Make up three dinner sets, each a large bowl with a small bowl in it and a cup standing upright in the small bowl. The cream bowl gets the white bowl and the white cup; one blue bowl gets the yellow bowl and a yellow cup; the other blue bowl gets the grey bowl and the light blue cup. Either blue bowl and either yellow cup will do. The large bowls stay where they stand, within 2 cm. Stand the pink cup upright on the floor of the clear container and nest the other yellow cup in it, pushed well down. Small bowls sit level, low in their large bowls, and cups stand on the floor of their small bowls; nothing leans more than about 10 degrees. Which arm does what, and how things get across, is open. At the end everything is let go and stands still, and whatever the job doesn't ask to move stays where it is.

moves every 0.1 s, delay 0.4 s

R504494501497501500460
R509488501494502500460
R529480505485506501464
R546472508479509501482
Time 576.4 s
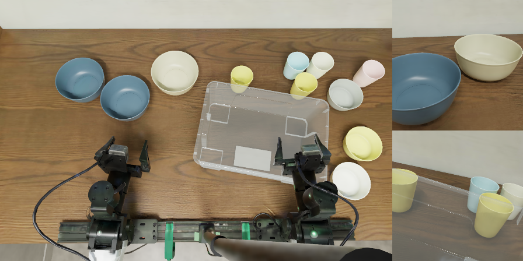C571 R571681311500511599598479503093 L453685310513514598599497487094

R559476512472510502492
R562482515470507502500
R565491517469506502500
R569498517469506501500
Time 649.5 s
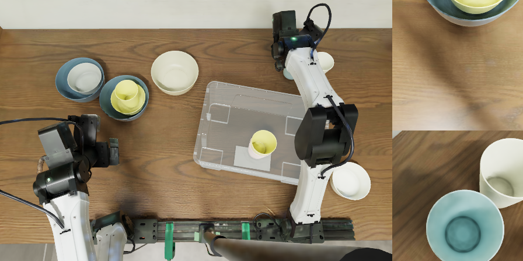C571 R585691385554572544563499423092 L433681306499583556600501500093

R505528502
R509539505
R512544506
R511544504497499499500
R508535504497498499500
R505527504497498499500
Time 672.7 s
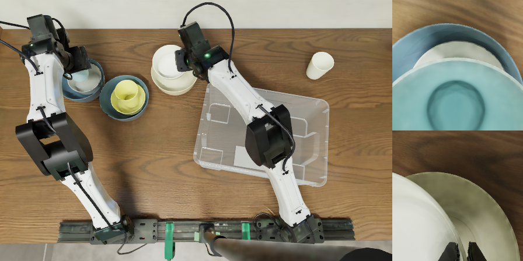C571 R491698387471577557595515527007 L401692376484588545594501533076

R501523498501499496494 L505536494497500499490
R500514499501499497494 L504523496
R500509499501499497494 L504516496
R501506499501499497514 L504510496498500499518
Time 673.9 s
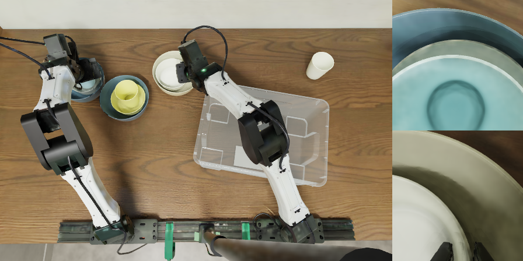C571 R491716387473577558595513527013 L400710378483586547594501533093

R501482502 L504487497
R500469505 L503477498
R499450510504499500500 L502455504
R501438511505500500500 L500437509505500502500
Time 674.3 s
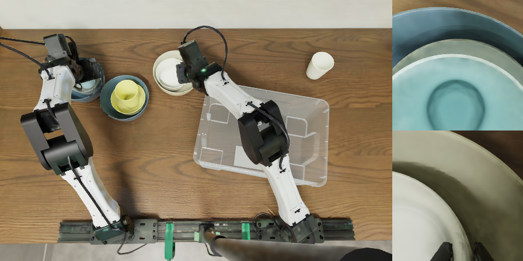C571 R491716387474578557596512527013 L400710378483586547594501533093

R514424512508502501540 L506426501510500503500
R529419510509504501540 L512421491513501504500
R552423504509506500540 L522423475515501505500
R570414508512508501540 L530432463515501505500
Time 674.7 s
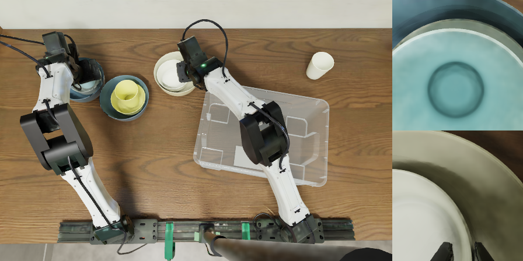C571 R492711385476581553596510527013 L401707375485590541594501533093

R585422506513510501529 L537449456514501505500
R588438503512509500509 L541461453513501505500
R588461497509508498500 L541471449513500505500
R585474494507507498500 L539475448513500505500
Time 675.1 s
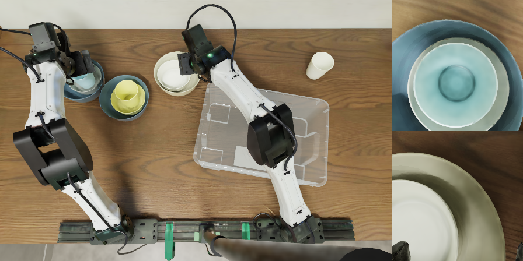C571 R499698385479581554597509524074 L403688370482584551594500533093

R584478493507506498500 L539481447513499505500
R583476493507505498500 L538485447514499505500
R583474492508505498500 L537490446514498505500
R582473493509505498500 L535492446514498505500
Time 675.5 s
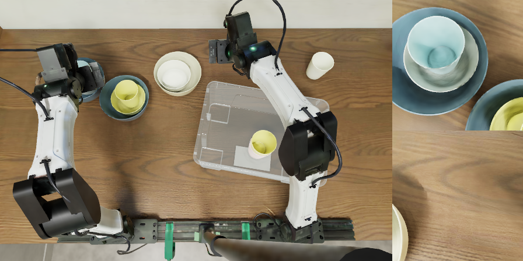C571 R528685387486576563599508512092 L416678355479575563595500531093

R581475492508505497500 L534492447514497505500
R580476492508504497500 L532493447514497505500
R580481492508504497500 L528493449514495505500
R579484492508504496500 L524495449513494505500
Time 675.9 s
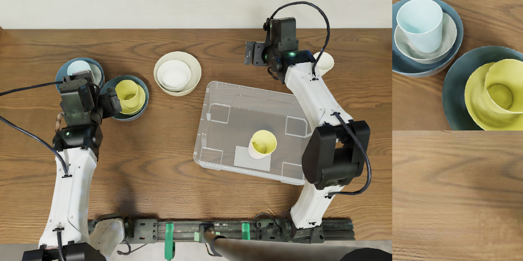C571 R557686385495574567600506502092 L430675337478564574596500529093

R572491491507503496500 L517497454512492504500
R566496492507502496500 L511496460512491504500
R550504494505501497500 L503494468511489503500
R537513495503500498500 L499494474510489502500
